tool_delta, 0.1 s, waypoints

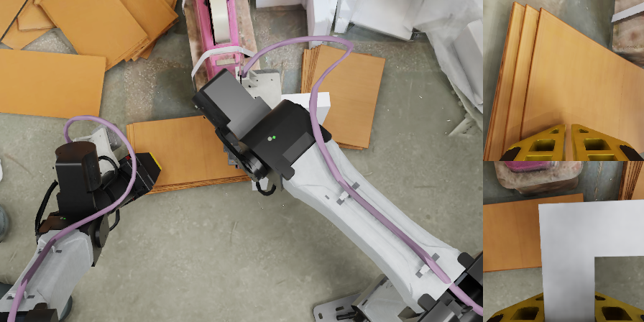R 25 774 212, -1 95 31, 100 -1 6, 21. L -159 916 208, 44 69 58, 72 -66 23, 4. Camera 953, 0 97 23, 100 0 0

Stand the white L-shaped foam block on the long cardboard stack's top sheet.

R514455505499502502490 L493494501502497498499
